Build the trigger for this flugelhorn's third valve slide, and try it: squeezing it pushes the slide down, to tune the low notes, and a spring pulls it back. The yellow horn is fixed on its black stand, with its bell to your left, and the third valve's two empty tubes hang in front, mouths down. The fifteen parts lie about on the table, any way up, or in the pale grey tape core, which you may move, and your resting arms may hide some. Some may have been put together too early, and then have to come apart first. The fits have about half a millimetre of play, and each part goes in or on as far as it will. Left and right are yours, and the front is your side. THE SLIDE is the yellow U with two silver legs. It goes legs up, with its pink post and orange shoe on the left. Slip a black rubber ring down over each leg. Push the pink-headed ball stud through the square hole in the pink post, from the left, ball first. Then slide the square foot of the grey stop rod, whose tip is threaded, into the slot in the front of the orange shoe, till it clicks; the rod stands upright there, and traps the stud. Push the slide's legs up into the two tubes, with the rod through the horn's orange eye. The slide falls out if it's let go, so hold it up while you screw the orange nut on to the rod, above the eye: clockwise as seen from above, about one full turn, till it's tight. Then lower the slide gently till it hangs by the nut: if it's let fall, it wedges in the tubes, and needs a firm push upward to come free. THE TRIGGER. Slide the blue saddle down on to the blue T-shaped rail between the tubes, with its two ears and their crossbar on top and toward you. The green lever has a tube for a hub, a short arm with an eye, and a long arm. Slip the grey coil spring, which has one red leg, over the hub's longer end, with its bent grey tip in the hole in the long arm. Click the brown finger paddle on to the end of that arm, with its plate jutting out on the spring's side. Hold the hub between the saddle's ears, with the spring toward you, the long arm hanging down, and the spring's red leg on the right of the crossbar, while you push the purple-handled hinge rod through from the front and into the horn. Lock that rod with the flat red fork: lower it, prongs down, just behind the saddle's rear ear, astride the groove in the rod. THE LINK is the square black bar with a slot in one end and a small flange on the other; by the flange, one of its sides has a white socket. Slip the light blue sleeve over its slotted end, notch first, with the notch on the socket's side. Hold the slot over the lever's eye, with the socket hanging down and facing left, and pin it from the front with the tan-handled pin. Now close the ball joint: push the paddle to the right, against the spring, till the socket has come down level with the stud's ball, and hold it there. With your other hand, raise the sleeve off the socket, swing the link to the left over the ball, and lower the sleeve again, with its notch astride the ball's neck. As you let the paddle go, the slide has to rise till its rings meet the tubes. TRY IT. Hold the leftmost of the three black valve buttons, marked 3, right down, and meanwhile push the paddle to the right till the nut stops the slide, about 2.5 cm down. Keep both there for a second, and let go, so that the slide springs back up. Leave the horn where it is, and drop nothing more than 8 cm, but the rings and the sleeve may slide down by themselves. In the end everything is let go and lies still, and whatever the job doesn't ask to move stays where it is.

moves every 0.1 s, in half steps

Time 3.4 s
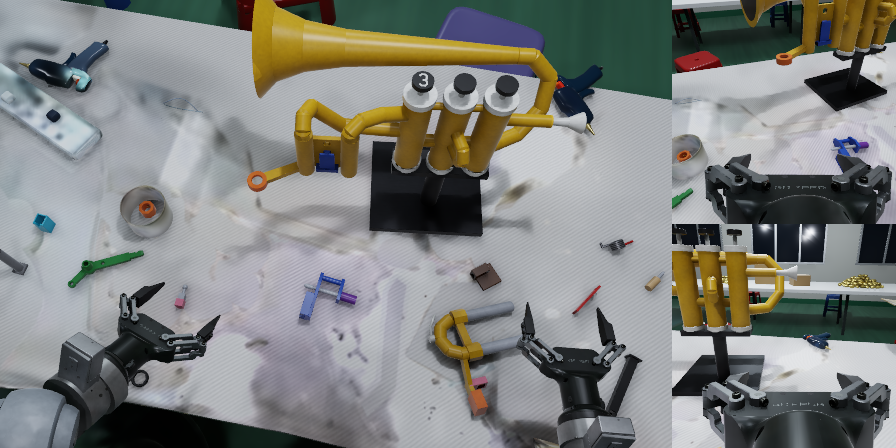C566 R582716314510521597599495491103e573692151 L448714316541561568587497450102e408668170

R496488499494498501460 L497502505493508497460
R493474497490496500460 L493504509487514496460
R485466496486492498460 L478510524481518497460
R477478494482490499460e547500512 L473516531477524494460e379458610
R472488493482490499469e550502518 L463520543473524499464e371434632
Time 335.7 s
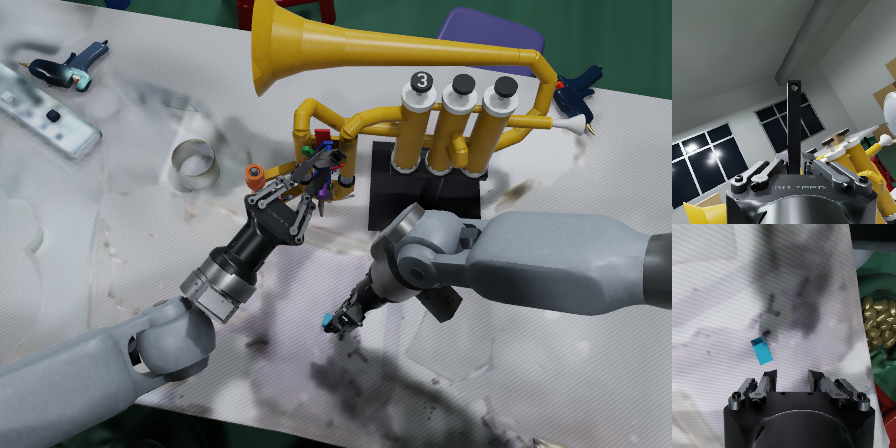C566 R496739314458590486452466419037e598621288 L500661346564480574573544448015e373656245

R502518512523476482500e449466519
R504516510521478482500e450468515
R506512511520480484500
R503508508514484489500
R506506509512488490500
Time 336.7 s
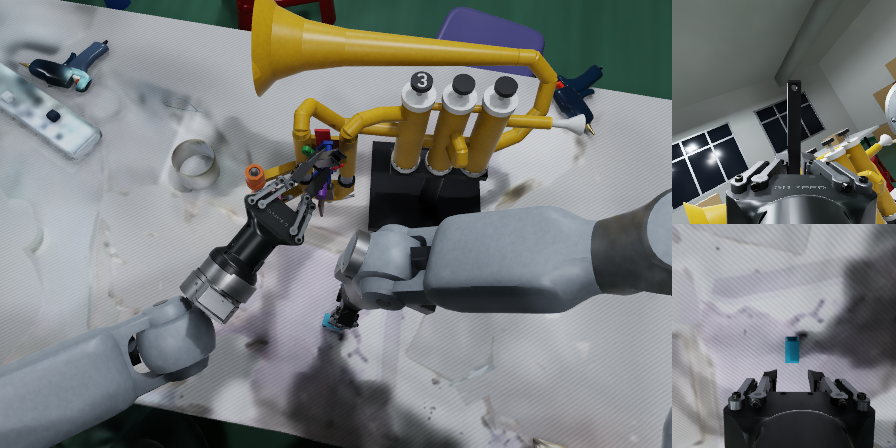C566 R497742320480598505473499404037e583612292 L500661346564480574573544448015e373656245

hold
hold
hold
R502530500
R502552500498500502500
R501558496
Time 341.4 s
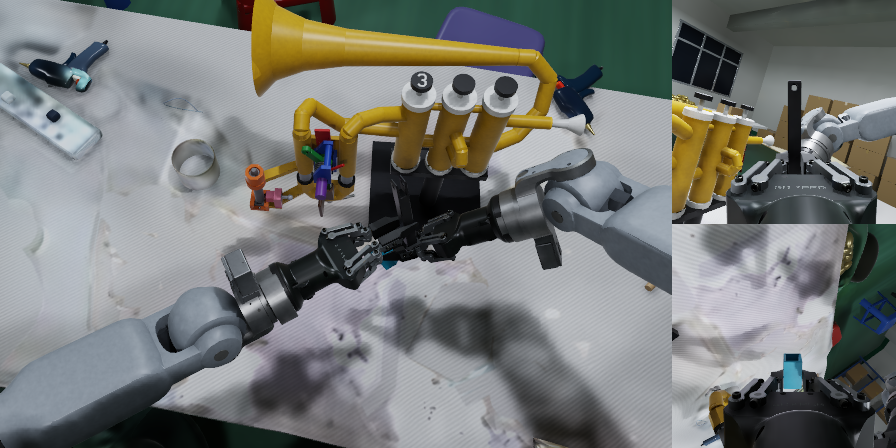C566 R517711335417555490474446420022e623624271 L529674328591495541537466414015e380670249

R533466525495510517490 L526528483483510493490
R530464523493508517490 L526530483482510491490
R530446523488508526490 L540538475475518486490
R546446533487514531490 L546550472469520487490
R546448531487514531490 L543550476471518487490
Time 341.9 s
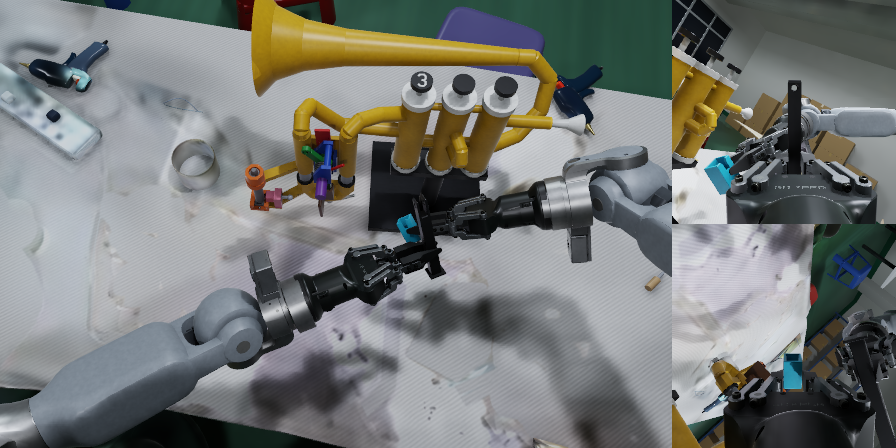C566 R525700340407536492481435427022e627628266 L536682323595493531523447418015e386678250

R543452525487512531490 L542552472471518485490
R543452523487512531490 L542558474469520485490
R539466514488512526490 L537554477471518487490
R532478507490510522490 L530550485478514490490
R523484502491506520490e509534482 L524540486483512493490
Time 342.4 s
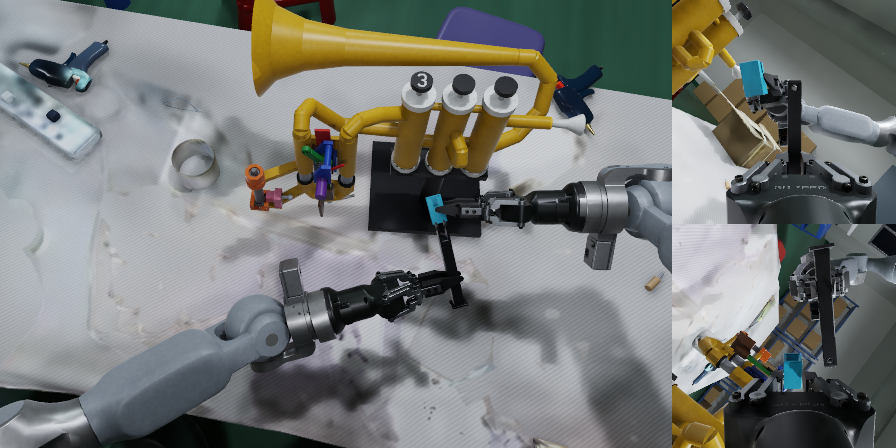C566 R534690343400509498494423437022e630635262 L546695316598486517502426432015e397689251

R514496498496504511490e507528484 L517534491485510495490
R509502494 L513528492489508494490
R507502493 L509526492489506496490
R503502493 L509520492491506495490
R503502493 L507512495493504495490
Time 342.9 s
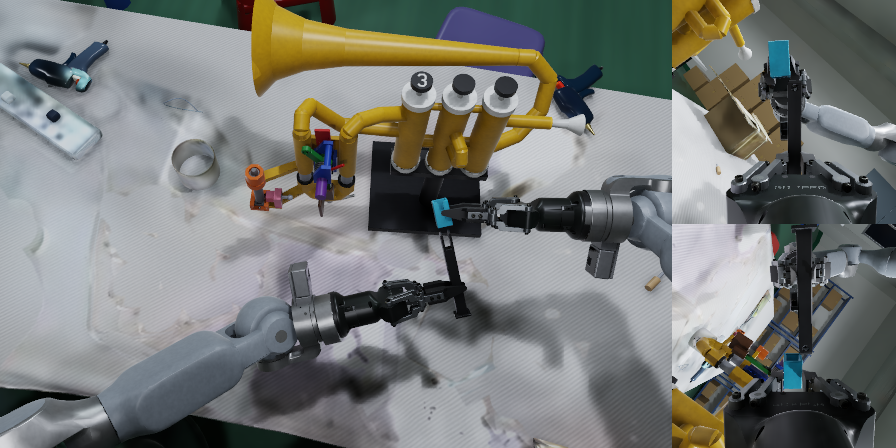C566 R536691342400506500496422438022e631638260 L548701315598484513495421439015e401692252

R503502493 L507512495493504497490
R503502495 L507512493495504497490
R503502495498500502490 L507510495495504497490
R503502493e504514489 L507510495493504497490
R504502497e506512489 L505506495
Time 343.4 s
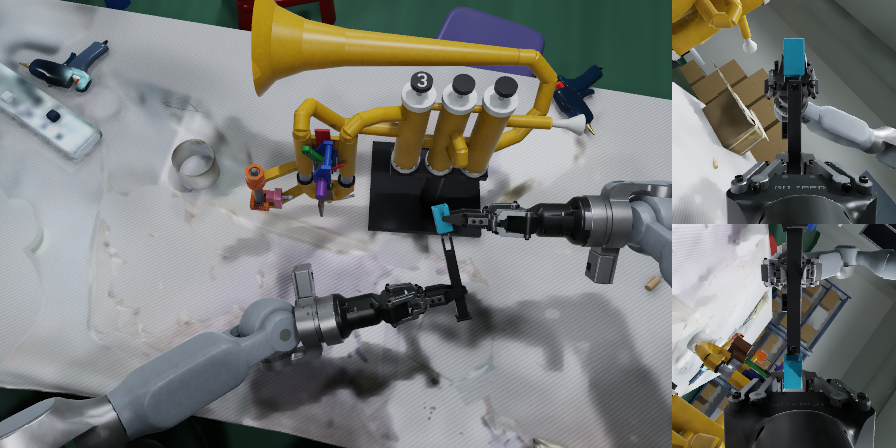C566 R536692340400505499497421438022e632640259 L549704315598482511492419442015e403694253

R504498501 L505502495
L503500495
L503498495
L505498495
L505498495
L504498497
hold
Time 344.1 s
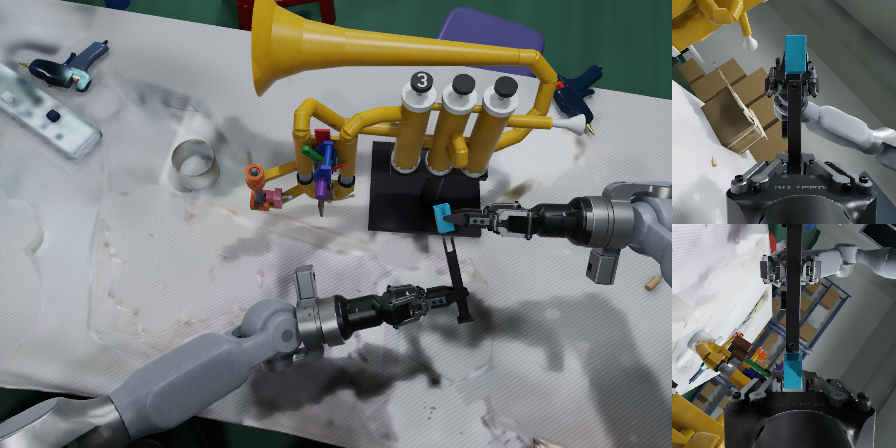C566 R536692340400505500497422438022e633640257 L550704314598482511491418443015e403694253

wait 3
R497480496496508503490 L498500500506500501490
R495462495491516506490 L496500499513502502490
R491450481483522509490 L490504502521502502490
R483450471477524510490 L485506507525502504490
R479456461473524511490 L483510507525502504490
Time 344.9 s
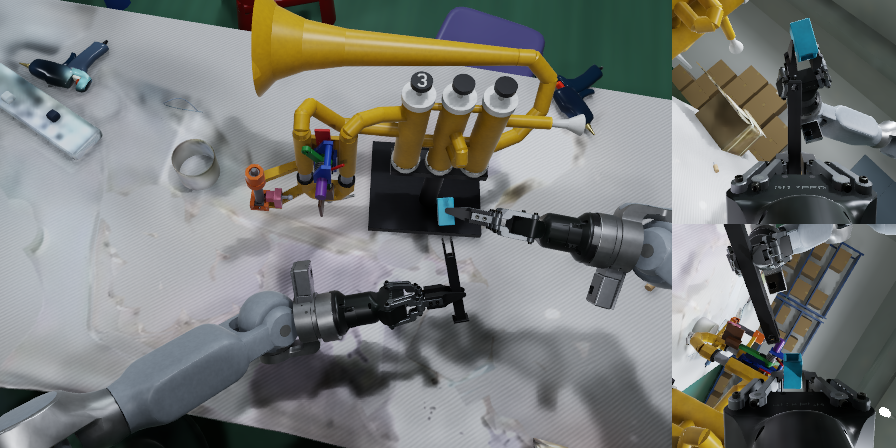C566 R536683339402501519490413451022e640637245 L548704314598482506491428431015e403693255

R477458459471522511490 L483508507525500504490
R477464459471518511490 L481510505525500506490
R477466461469518509490 L480508503525502504490
R477472463467516508490 L481506505525502504490
R477474461469514507490e514494443 L481508507525502504490
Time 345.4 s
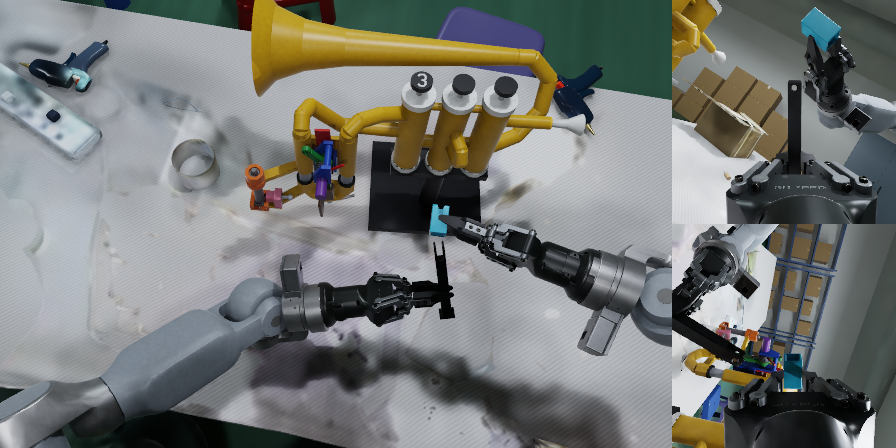C566 R532677331407502537491402481022e646633229 L544706314599484500491445417015e402691258

R479478463467512508490e511496449 L479508508525502504490
R479478463465512508490 L479508508525500506490
R478482465465510508490 L479508508525500506490
R478482465465508508490 L481504505527502503490
R480486469465506506490 L479504508527502503490
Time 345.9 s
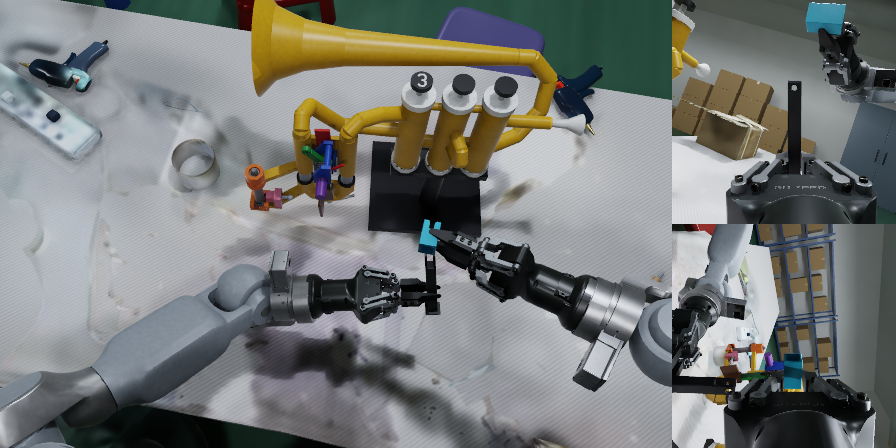C566 R528674322411509545497401515022e648631219 L540708314599488495491465407015e400689260

R482488469465504506490 L477506510525500504490
R483490471465504508490 L477504510525500504490
R483492472465504508490 L479504508525502504490
R481496473465500508490 L479504510527502503490
R483496474465500508490 L480504512527500503490
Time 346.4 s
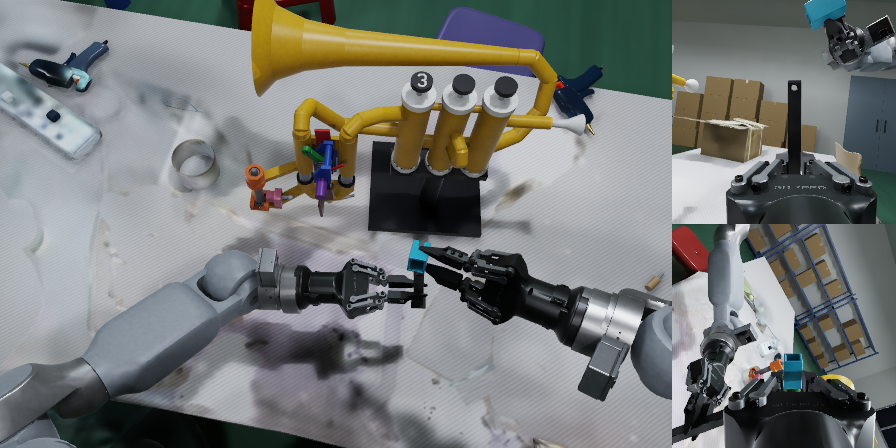C566 R524673314411517543504411545022e649629217 L535709314599492491490485402015e399687262

R484500478463500510490e500506502 L479504510525500504490
R484502476463498510490e499510506 L479504508525502504490
R486512480465496510490 L479504508527502503490
R485514482466496512490 L479504510527500503490
R487524486464496514490 L479504510525500502490
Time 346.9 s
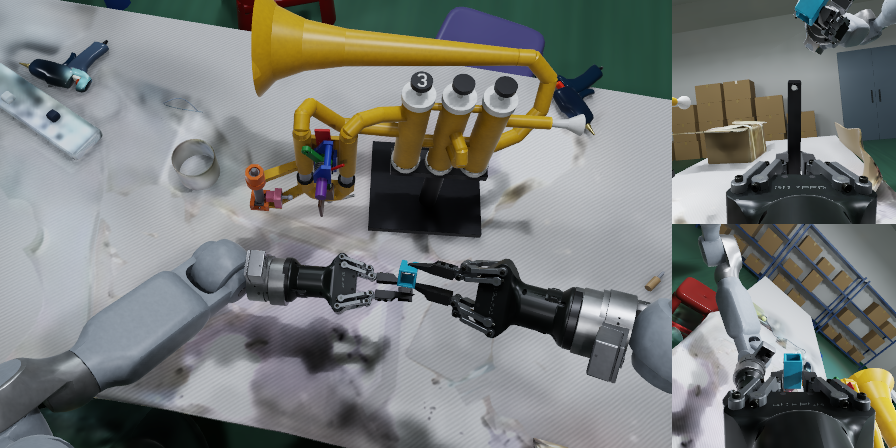C566 R520675307408521534512434574022e648630219 L530711314599498487488510401015e397685262

R489534486464494514490 L481502509525502502490
R493544493469494511490 L483504509523502504490
R494546499475496510490 L485502509519500503490e502508487
R496544501479496510490 L489500506514500502490e505514483
R498536500485496507490 L494498503510500500490
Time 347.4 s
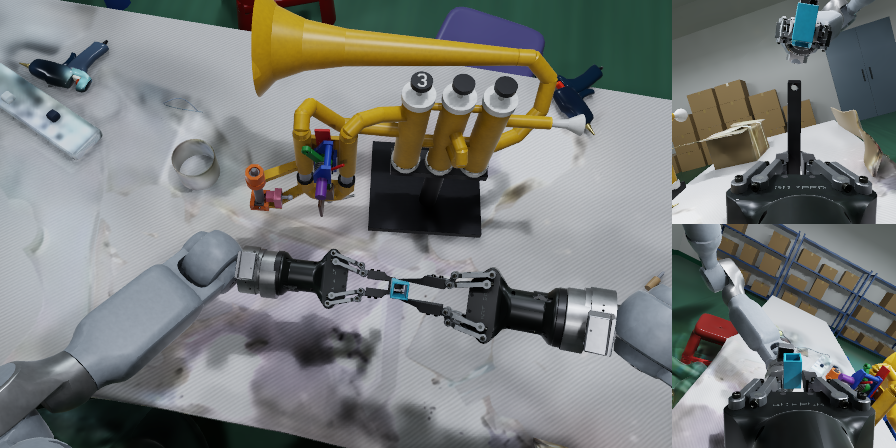C566 R518683305405518525515454587022e647633225 L527713315599502486486525404015e397685261

R499528504492498501490 L494496503510500500490
R499522504e497518509 L496498503510500500490
R499518504496500501490e497518507 L494498503510500500490e506512487
R499516504 L494498503508500501490e507514484
R499514504 L496498503506500499490
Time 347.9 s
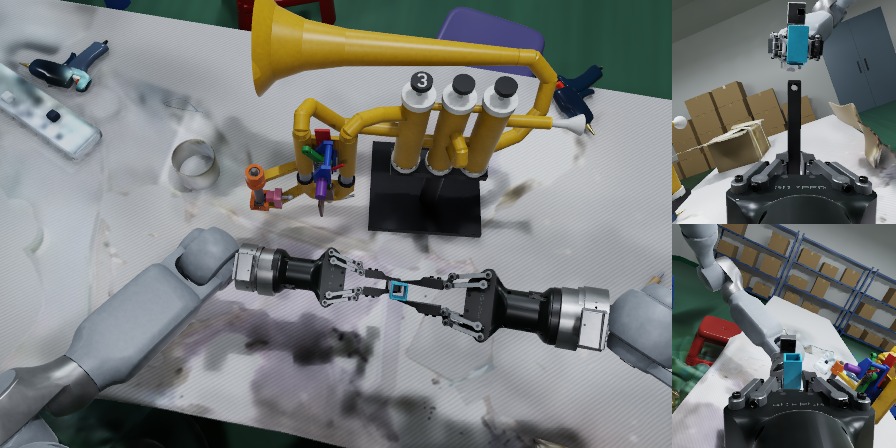C566 R518688306405518524515457589022e647636227 L526713315599504485485532407015e398687259

R499514504 L498498502506500501490
R499514504 L496500503506500501490
R498512500 L496498503e508514486
R498508500 L496500503e508514486
R498504498
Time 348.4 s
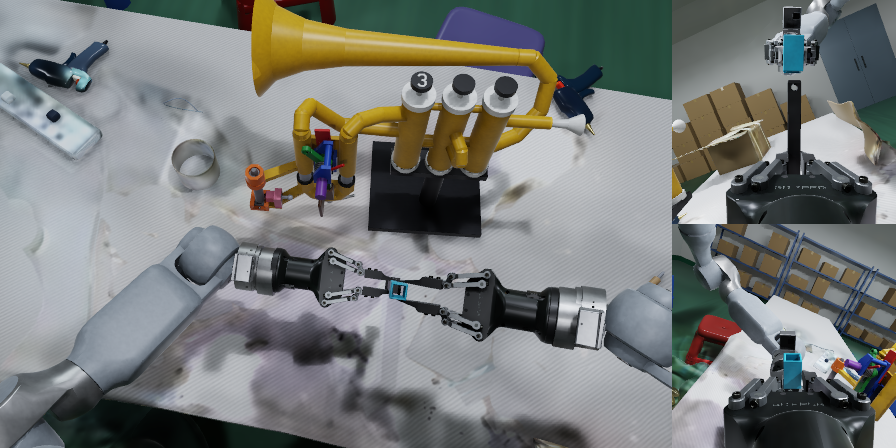C566 R518690306405518524515457589022e646636229 L526713315599504485485535408015e399689258

R498504498
R498504498
R498502498
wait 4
R499506504498498500490
R499510506
R501510506
R500506502
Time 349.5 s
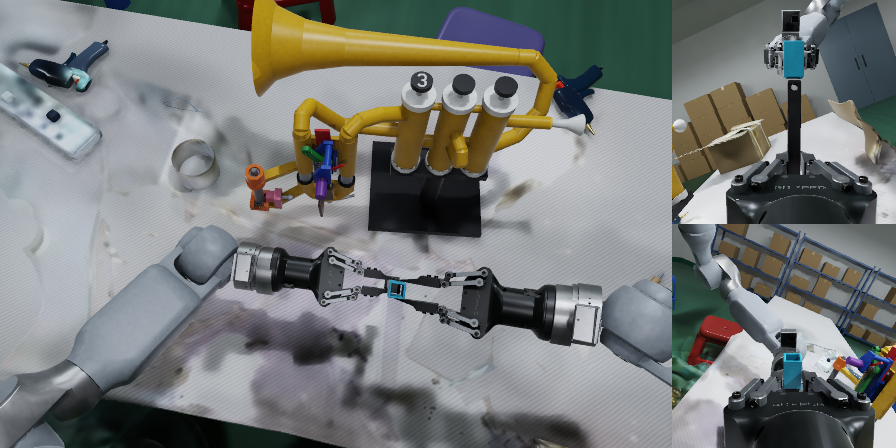C566 R518691307404518523514458589022e646637230 L526713316599504485485535408015e399689258

hold
R500502500
hold
R500504500
hold
R500502502
R500502502
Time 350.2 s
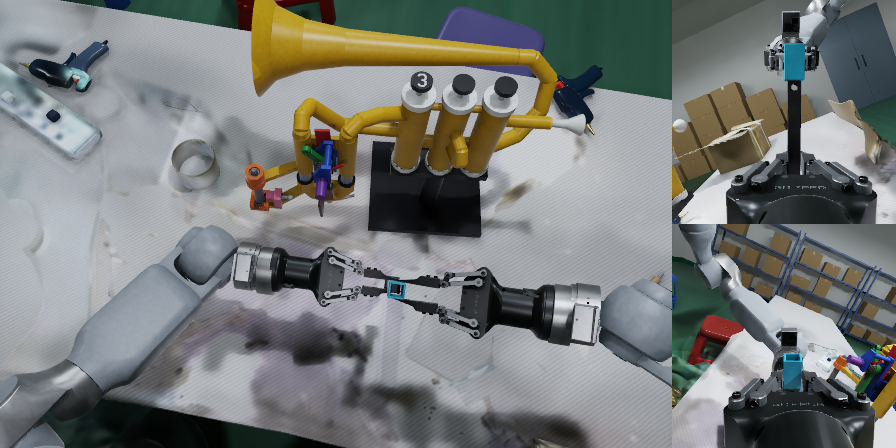C566 R518692307404518523514458590022e646637231 L526713316599504485485535408015e399689258

hold
R500502500
R501506504
R501510506
R501514506
R501514506
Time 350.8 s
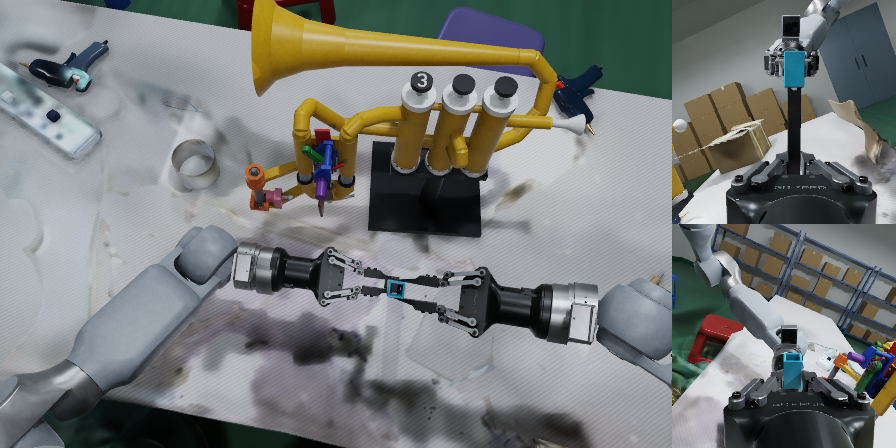C566 R518694308404518523514458589022e645638232 L526713316599504485485535408015e399689258

R503512504
R503512504
R501514506
R501514506
R503512506
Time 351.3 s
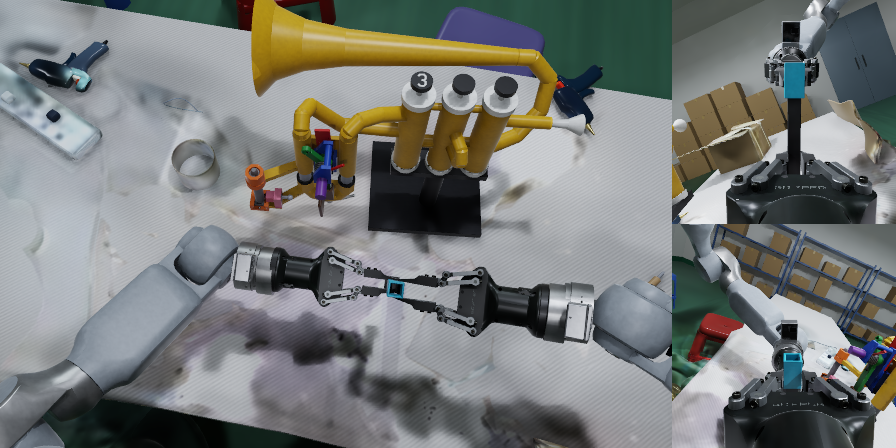C566 R518697309404518523514458590022e645639233 L526713316599504485485535408015e399689258

R503514506
R503514506
R503514506
R503514506
R503514506
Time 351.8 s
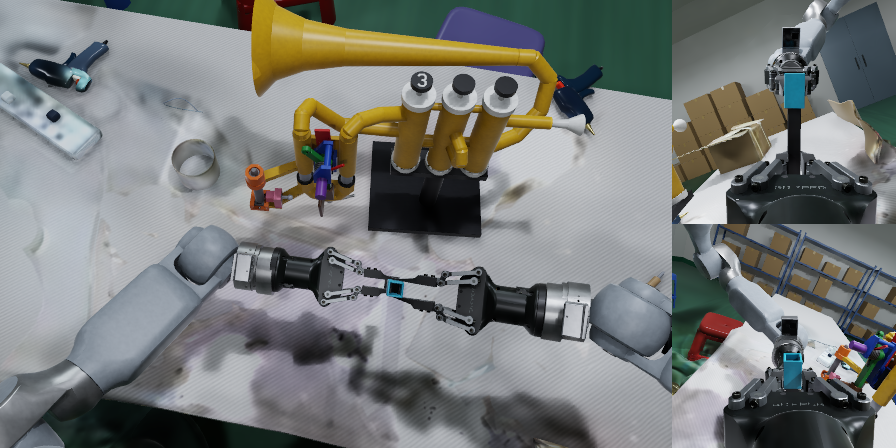C566 R518699310404518523514457589022e644640235 L526713316599504485485535408015e399689258

R503508504
R502504502
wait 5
R500502502500500500514
R500500500500500500510
R500498500500500500508
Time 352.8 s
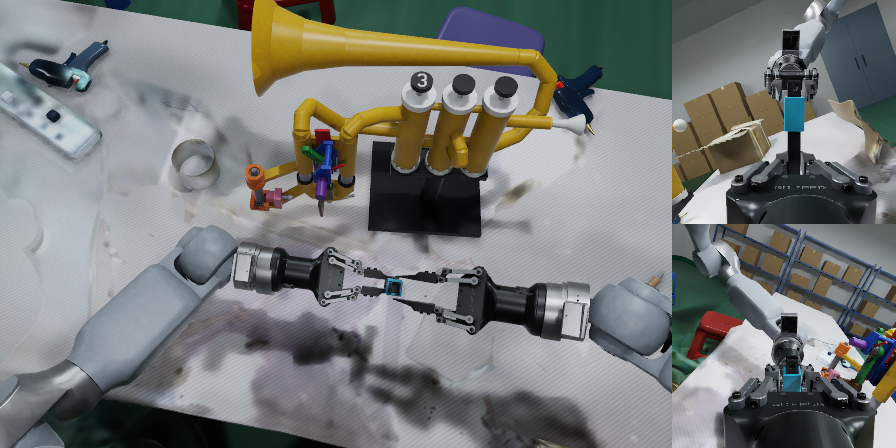C566 R519701311404518523514458590030e644640235 L526713316599504485485535408015e399689258

R498496498
R498496498
hold
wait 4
R527492493
R554486486
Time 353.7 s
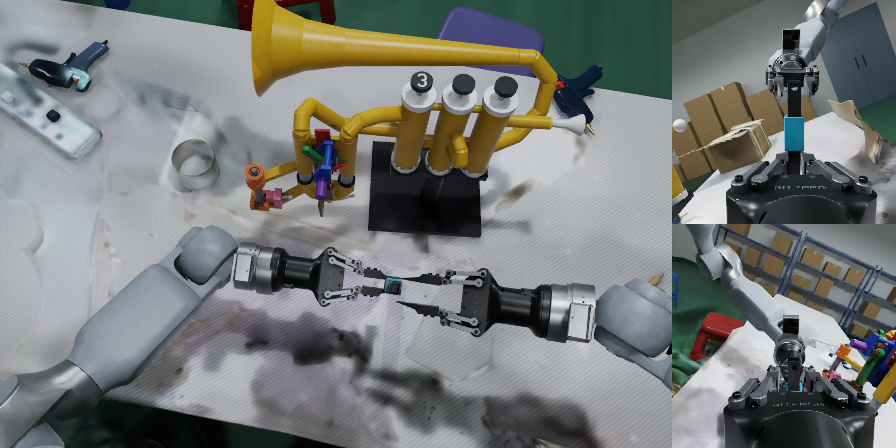C566 R521699309404518523513458590030e645640232 L526713316599504485485535408015e399689258

R572492492501512506500
R572498496500520510500
R557506490497518509500
R556512494496522513500e505512438
R562518497497528517500e503516437
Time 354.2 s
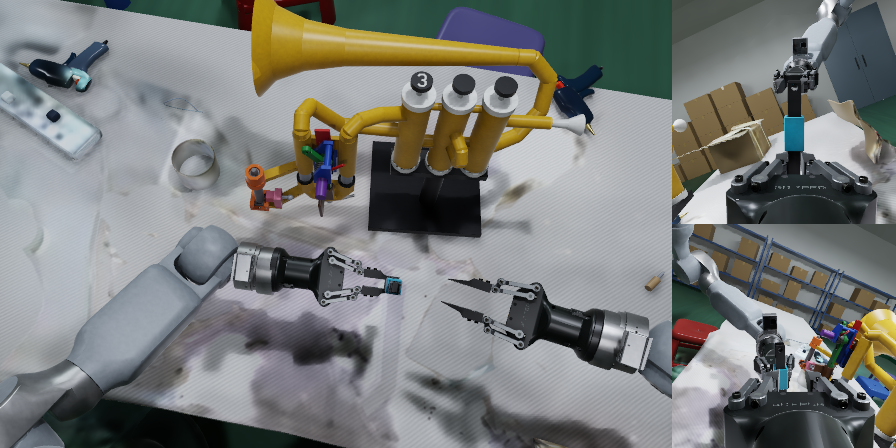C566 R537698309408509539533460586030e648639217 L526713316599504485485535408015e399689258

R548522498496520511500
R547524502495520509500
R558522508496528515500
R547526500495522509500
R544530498493522509500
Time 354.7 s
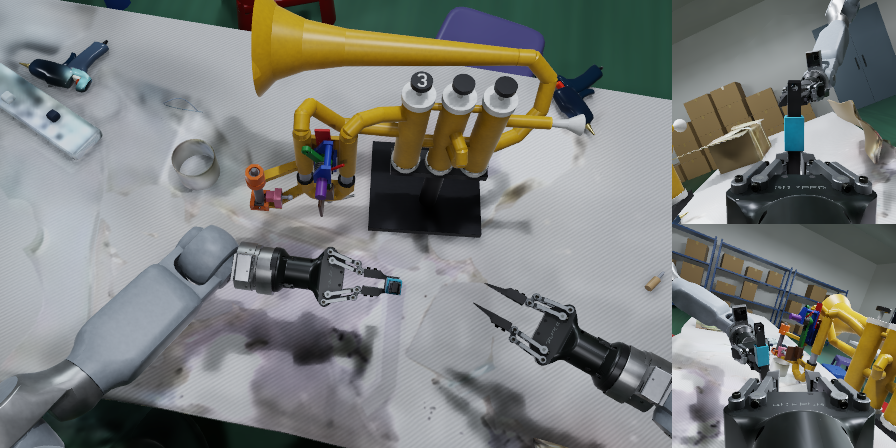C566 R549703311418501557553467578030e648640208 L526713316599504485485535408015e399689258

R558526506494528513500
R542530499493518509500e498512476
R543528501495520509500e496514478
R558528508494530513500
R540528499493520507500
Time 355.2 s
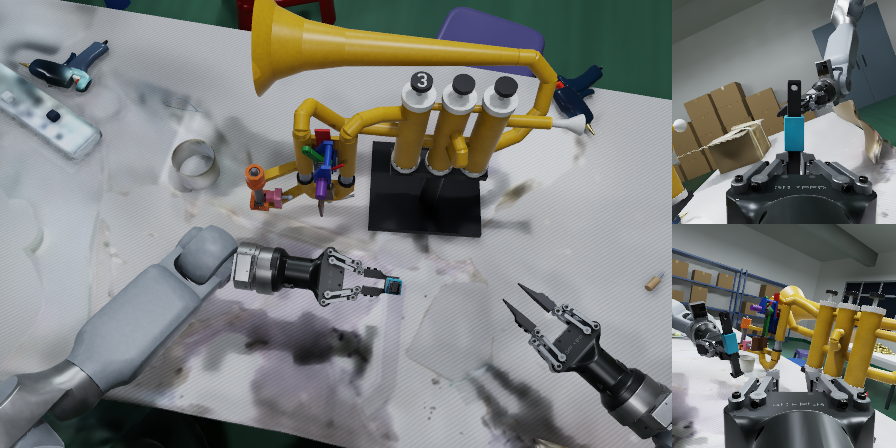C566 R561708312432496573572477565030e648642203 L526713316599504485485535408015e399689258

R539528501493520507500
R554530509492530514500
R562544504488532514500
R564542505486534515500
R562538507486534515500
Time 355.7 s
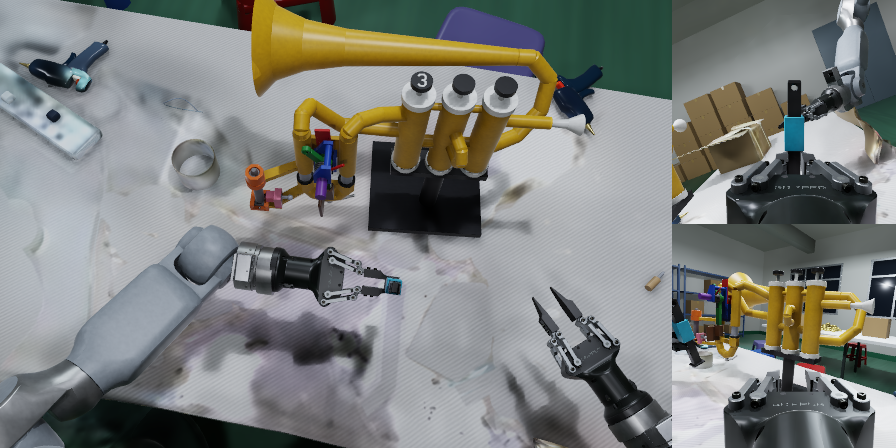C566 R574715315453497588588489546030e647645200 L526713316599504485485535408015e399689258

R556536505488532512500
R554536507488532512500
R552536507486532513500
R550536508484532513500
R548536506484532513500e493518485
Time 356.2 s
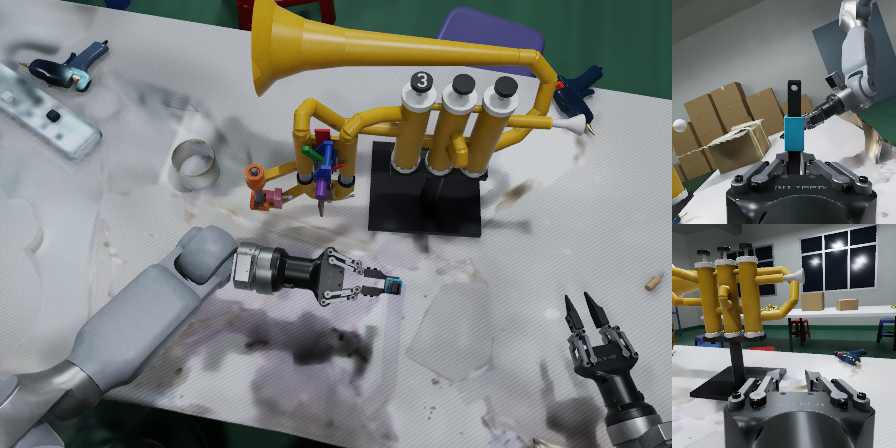C566 R592725319485506599599504514030e646647198 L526713316599504485485535408015e399689258

R546536506484530511500e493520485
R548536508482532511500
R548532510482532511500
R544530511484530511500
R545530513481528509500
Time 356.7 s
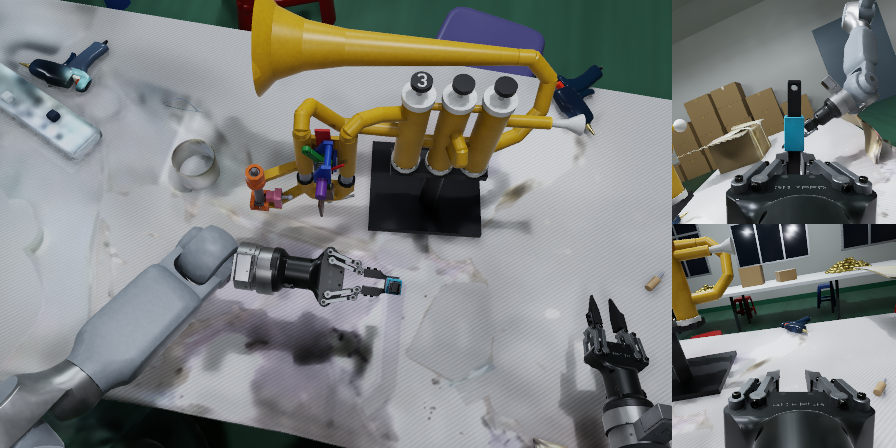C566 R606734321513524596598513483030e645651198 L526713316599504485485535408015e399689258

R545530513481530507500
R543526515481530507500e492528501
R539528516479528508500e490530502
R545528513479530508500
R543526513479528508500
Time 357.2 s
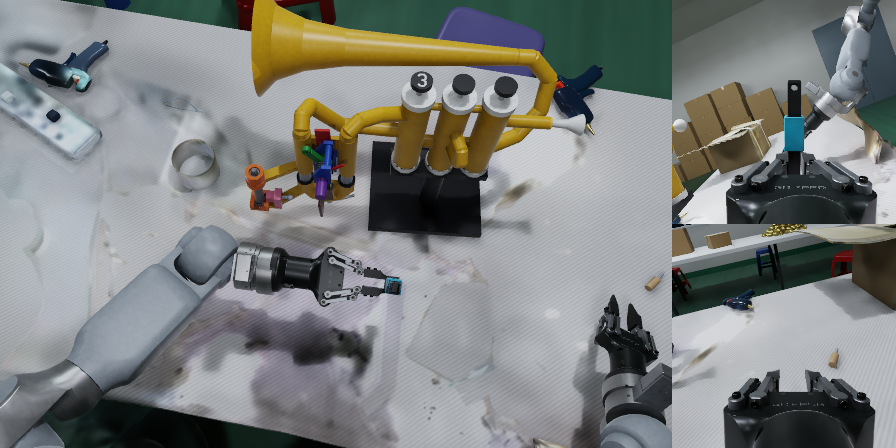C566 R619743323536544582588513454030e643656200 L526713316599504485485535408015e399689258

R541524515479528506500
R539520516482526503500
R523512514489516504500
R520512511489512504500
R523514506488514502500
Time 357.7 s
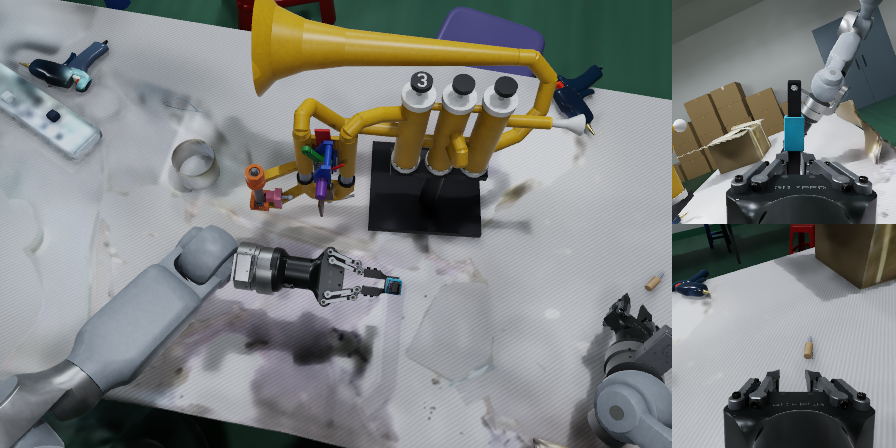C566 R627748326548557566578507438030e642661206 L526713316599504485485535408015e399689258

R520512509490514502500
R516510507490512502500
R509504507494508501500
R507504507492508501500
R511510502488512502500
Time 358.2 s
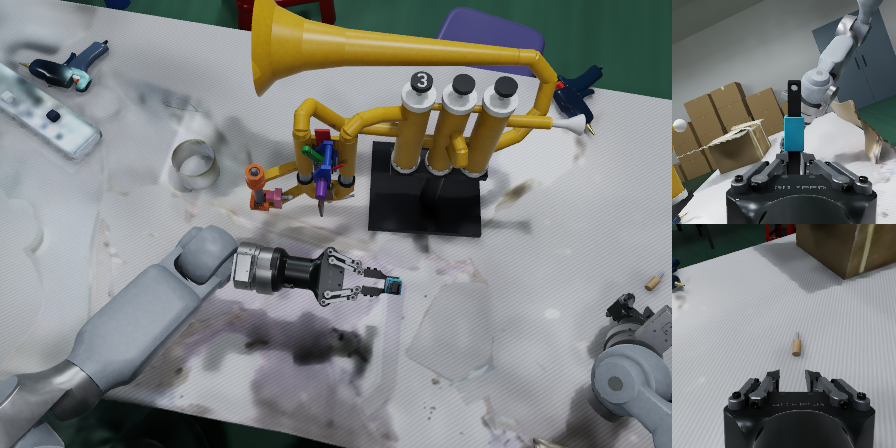C566 R631751326553564556571502430030e640664210 L526713316599504485485535408015e399689258

R512506508488512502500
R512508508488512502500
R507504507494508501500
R501502506
hold
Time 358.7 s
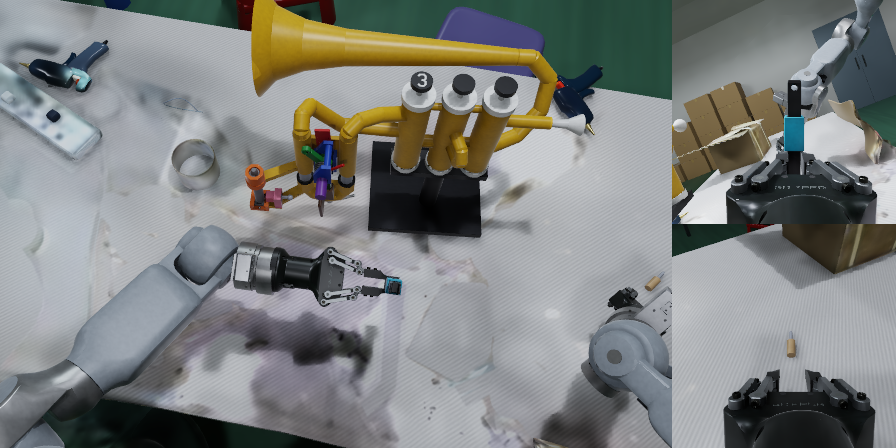C566 R633752327556567548566498425030e639667215 L526713316599504485485535408015e399689258

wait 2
R519516517
R536526530
R542526529
R525514516
R516516511
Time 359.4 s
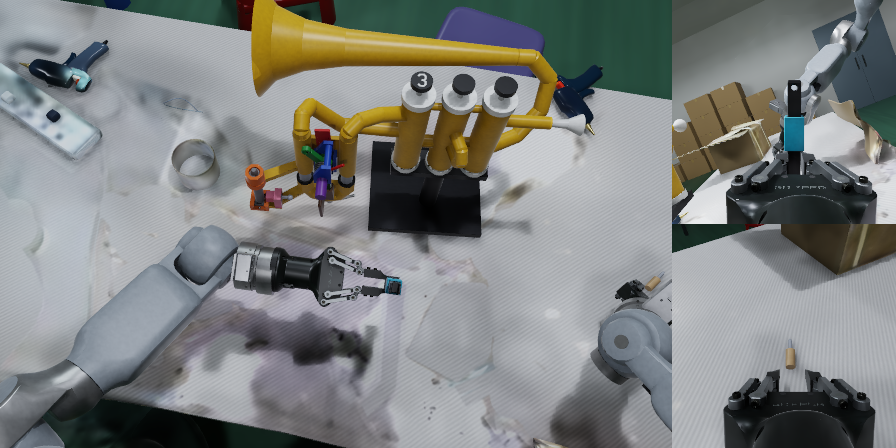C566 R639757332556568548566498425030e638669217 L526713316599504485485535408015e399689258

R515518516
R517520513
R514516512498500498500
R510512508
R508510509
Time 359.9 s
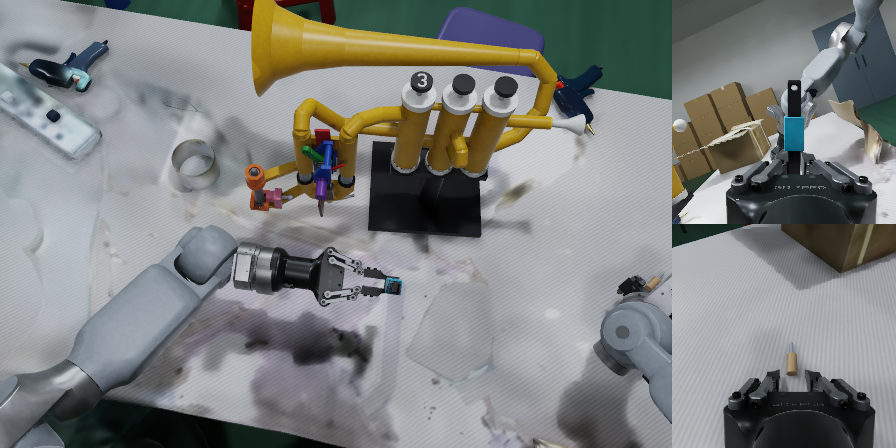C566 R642760335556568547566497425030e636671220 L526713316599504485485535408015e399689258

R507512507
R507512507
R507510507
R505506505500500500469
R502504502500500500469
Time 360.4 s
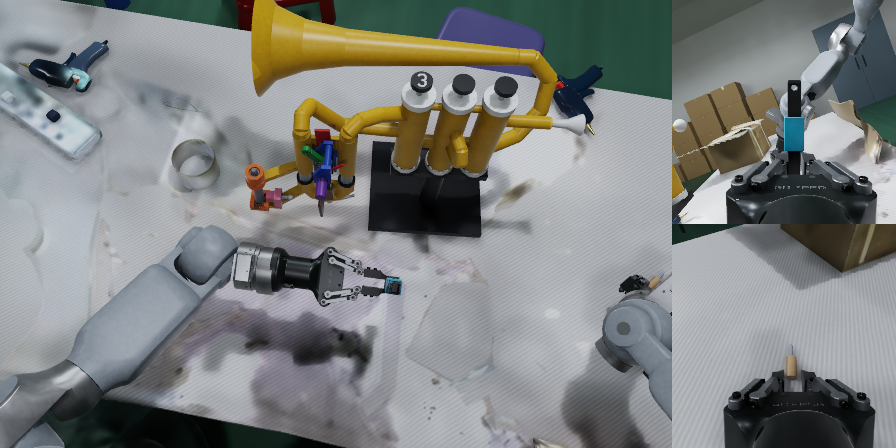C566 R644762337556568547566497425016e636671221 L526713316599504485485535408015e398689258

R498502500500500500481
R498502500500500500487
R498502500500500500487
R500502500500500500487
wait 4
R498472498 L496484503500492498490
R498444498502498500490 L493470505497486496490
R480428503507494507490 L490468502495484495490
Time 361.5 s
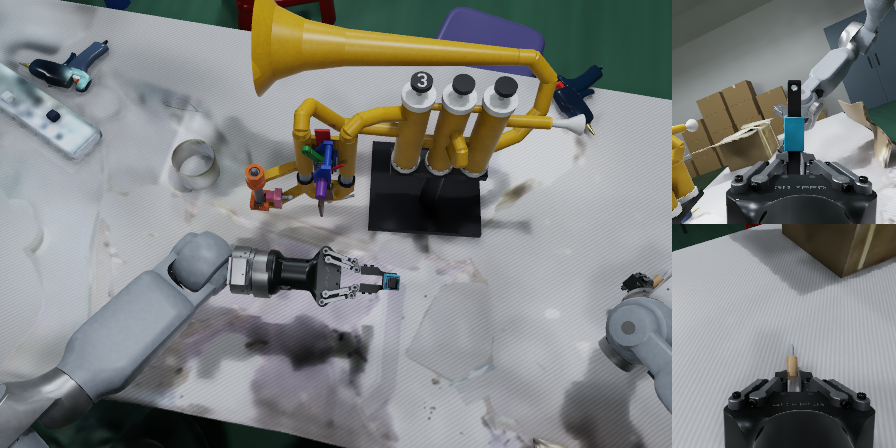C566 R642757336555568548567498426013e637669219 L525709317600503492492534406015e396687254

R464434500510492512490 L488470502495484495490e484500456
R451436500512492512490 L486474502495484495490e486502452
R469460497507494507490 L492480503497488494490
R461464499507494507490 L490486502497490496490
R450462494508494511490 L485484509495484497490
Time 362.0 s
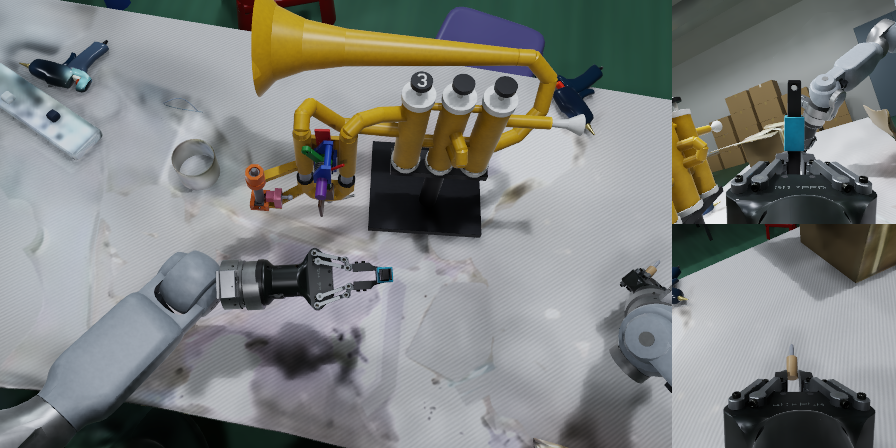C566 R634746336547569555570509429013e641664214 L522705318600499504504530405015e393687246

R437454497510492512490e505492473 L481482509495482497490
R461468499507494507490e501498480 L490486500498490498490e496502466
R457472497507494507490 L488488502498490498490e500506465
R448466495508494509490 L485482509495484495490
R435458497508492511490 L483484507495482495490
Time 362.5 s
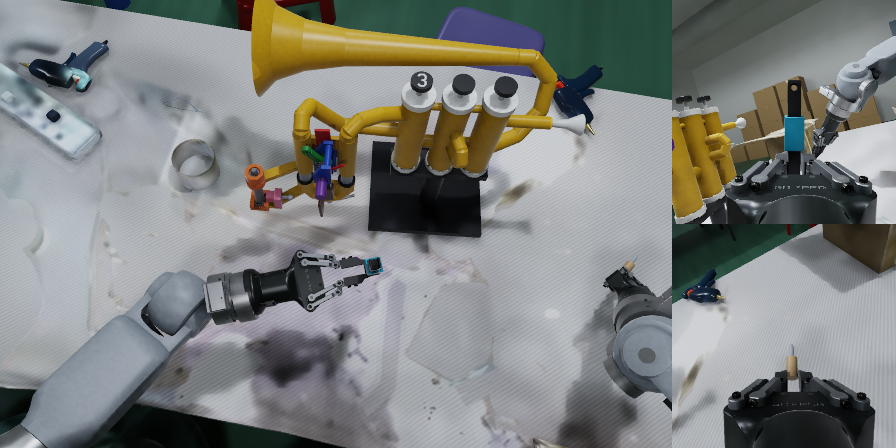C566 R620738335538569562573520434013e642662210 L518701321598496518518526405015e390685237

R457470499507494507490 L490488502498490498490
R457472497507494507490 L489490504498490498490
R446470493508494509490 L482488511496484499490
R433462498508492511490 L481490507496482499490
R457474497505494507490 L489488504498488498490e504502467
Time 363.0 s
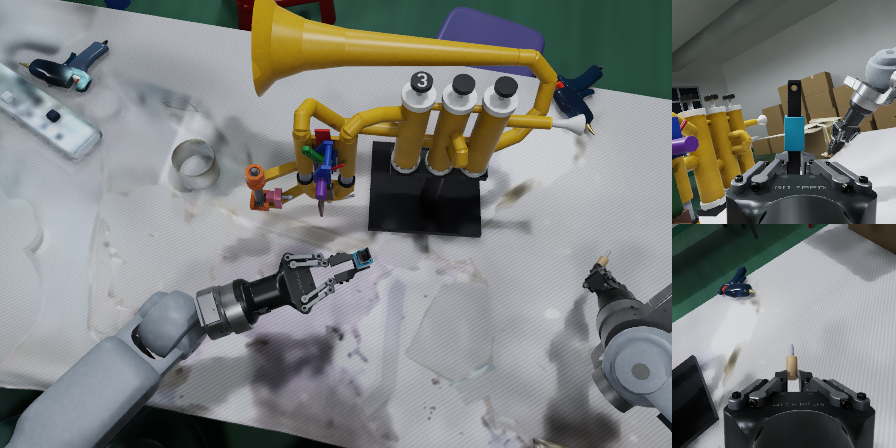C566 R605730334527567569575530441013e642661208 L514699323595495532532522408015e387683229

R457472497505494507490e496508490 L489490504498488498490e506504466
R446470495506494509490e494512491 L483488509497484496490
R430464496508492511490 L481488509495482497490
R453476498505494507490 L489492504498488498490
R451476498505494507490 L489490504498488498490
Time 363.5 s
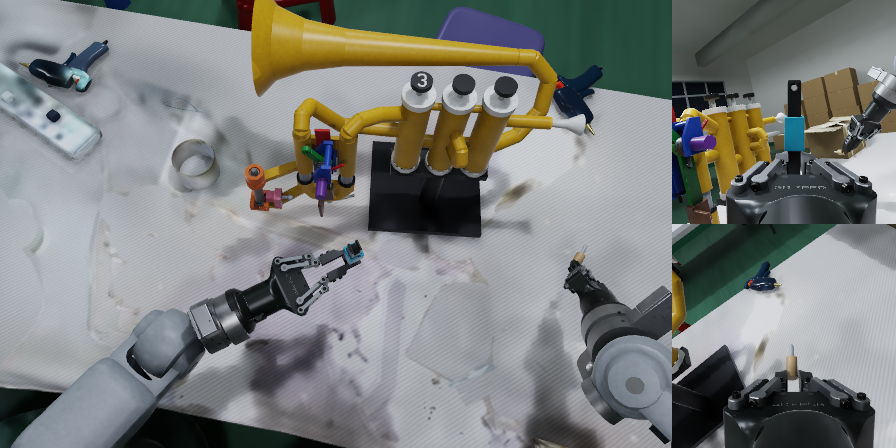C566 R593723333519566573575538446013e641663207 L510697326590495544544518412015e388682221

R441470498508494509490 L482490511496484499490
R427466499508492511490 L481488509496482499490
R453476498505494505490 L489490506498488498490
R453476498505494505490 L489492506498488498490
R441472498506492509490 L480492512498484500490
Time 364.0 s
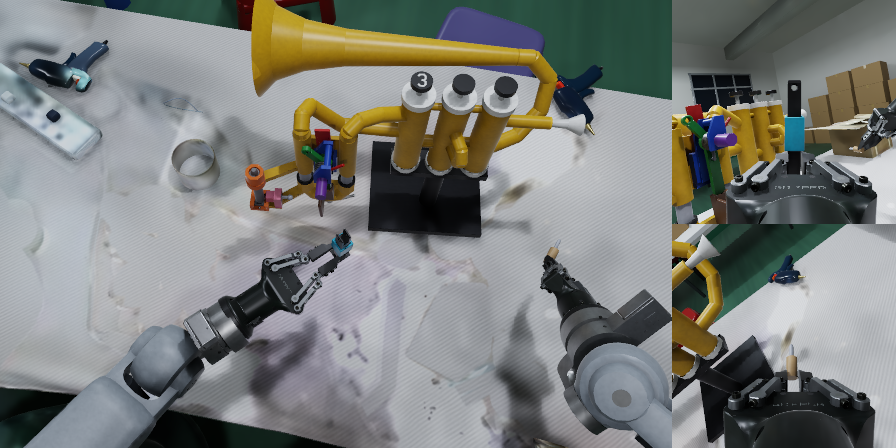C566 R579717333511563577575546452013e640666208 L506695329583496555555515418015e388681215

R426466497506490511490 L479490510498482498490
R453476498505494507490e489522504 L489490506500488498490
R451476498505494507490e485528505 L489494506498488500490
R441474498505494507490 L480494514496482501490
R427468499506492509490 L480490512498482498490
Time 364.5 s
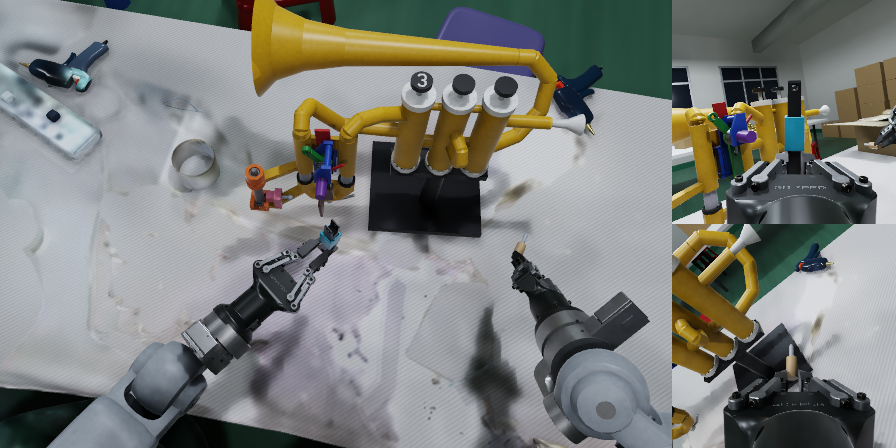C566 R564711332502560580574553459013e637671210 L501694332574497567566513426015e390681208

R451478498503494508490 L489492506500488500490
R453476498505494507490 L487494508498488500490
R441472498505492507490 L482494513498484500490
R427468499506490509490 L480492514498480500490
R453476500505494505490 L487494508498488500490
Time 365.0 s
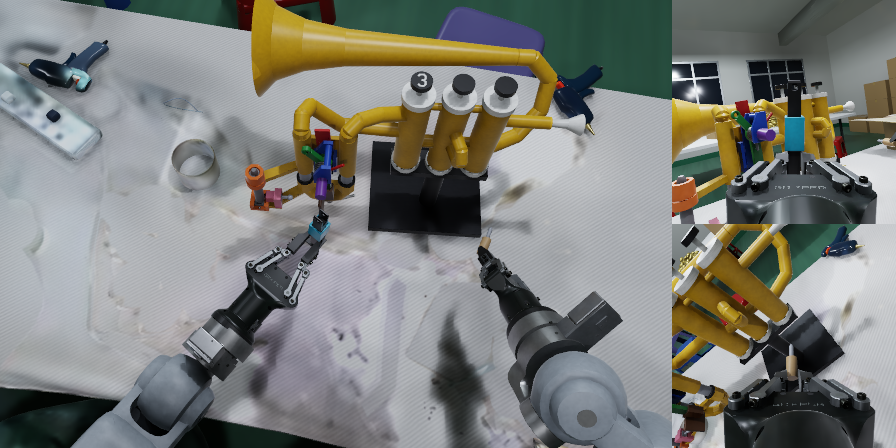C566 R550705332493557582573559465013e633677215 L497693335565499576576512436015e394682203

R453478498505494505490 L489494506500488500490
R441472500504494510490 L482496513498484500490
R427468499504492511490e465540522 L482496513498482500490e515508483
R453476500505494505490e474530513 L489496506500488500490
R453478500505494505490 L491498506498488500490
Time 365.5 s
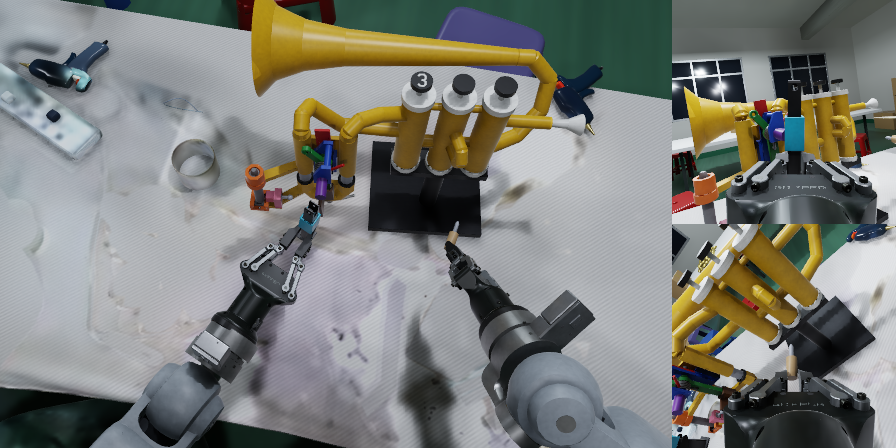C566 R537700332485553583571564471013e627684220 L493693338554501584583512446015e397684199

R443474500503492508490 L484500513498484500490
R427470499504490510490 L484496515498482500490
R453478500503494506490 L490498510498488500490
R454478502503494506490 L492496510500488500490
R442474504505492507490 L484500515500482502490
